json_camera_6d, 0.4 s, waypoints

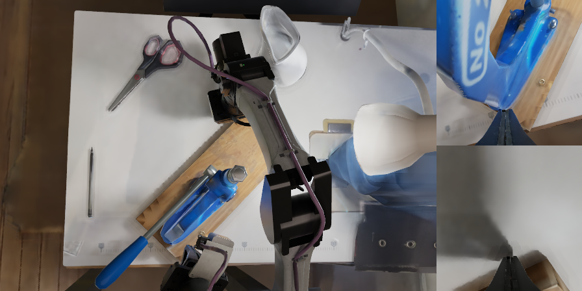R 29 -75 1020, -6 18 98, 97 -23 10, 0. L -55 199 855, -17 -49 86, 86 35 37, 0. Camera 1004, 14 -14 -98
{"right": {"position": [0.029, -0.075, 1.020], "rotation": [-0.245, -0.957, 0.155, 0.967, -0.232, 0.103], "gripper": 0.000}, "left": {"position": [-0.055, 0.199, 0.855], "rotation": [0.482, -0.799, -0.361, 0.860, 0.353, 0.367], "gripper": 0.000}}

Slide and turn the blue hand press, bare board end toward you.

{"right": {"position": [0.028, -0.075, 1.019], "rotation": [-0.249, -0.957, 0.150, 0.967, -0.237, 0.095], "gripper": 0.000}, "left": {"position": [-0.047, 0.191, 0.872], "rotation": [0.563, -0.713, -0.417, 0.809, 0.372, 0.456], "gripper": 0.000}}
